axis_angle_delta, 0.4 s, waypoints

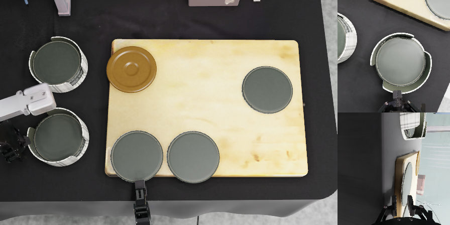R 254 -128 28, 92 15 -35, 35 6 94, 21. L 340 108 44, 11 -24 -97, -90 -43 0, 0. Camera 157 -201 873, 29 3 -96, 3 -100 -2

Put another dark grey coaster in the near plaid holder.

right position: 1.9 0.3 0.4; rotation: 0.25 -0.92 -0.31 0.4; gripper: 2.0
left position: 0.0 0.0 0.0; rotation: 0.55 -0.06 -0.84 0.1
